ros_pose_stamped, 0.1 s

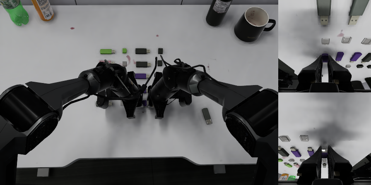R 297 -58 16, 0 26 -97, -100 1 0, 17. L 297 -16 20, 1 -34 -94, 100 0 1, 18. Camera 0 -1 852, 37 -2 -93, 0 -100 2
right_pose: {position: {x: 0.2967, y: -0.0583, z: 0.0157}, orientation: {x: -0.699, y: 0.703, z: 0.092, w: 0.094}}
right_gripper: {position: 0.0171}
left_pose: {position: {x: 0.2968, y: -0.0162, z: 0.0202}, orientation: {x: 0.697, y: 0.696, z: -0.121, w: 0.125}}
left_gripper: {position: 0.0183}

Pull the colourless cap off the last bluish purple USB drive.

right_pose: {position: {x: 0.2961, y: -0.0685, z: 0.0156}, orientation: {x: -0.699, y: 0.703, z: 0.094, w: 0.091}}
right_gripper: {position: 0.0083}
left_pose: {position: {x: 0.2968, y: -0.0163, z: 0.0202}, orientation: {x: 0.697, y: 0.696, z: -0.121, w: 0.125}}
left_gripper: {position: 0.0057}
